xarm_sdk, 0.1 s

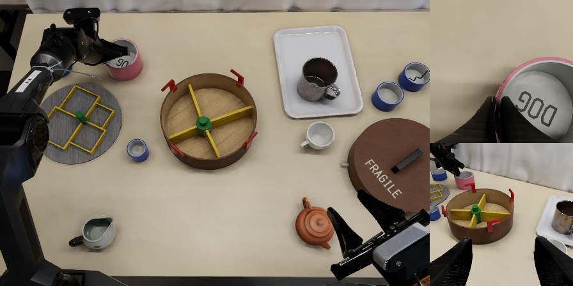R 143 -214 262, 82 48 -30, 51 -86 1, 53. L 559 294 59, 50 1 -87, 2 -100 1, 6. Camera 8 -16 849, 37 3 -93, 3 -100 -1
right.set_servo_cartesian([143.5, -213.8, 261.6, 178.5, -72.6, 32.1])
right.set_gripper_position(453)
left.set_servo_cartesian([559.0, 293.8, 58.6, 179.5, -30.0, 1.6])
left.set_gripper_position(54)

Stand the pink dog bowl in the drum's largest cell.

right.set_servo_cartesian([143.4, -213.7, 261.6, 178.6, -72.6, 32.1])
right.set_gripper_position(450)
left.set_servo_cartesian([558.9, 293.0, 71.5, 179.5, -30.2, 1.5])
left.set_gripper_position(0)
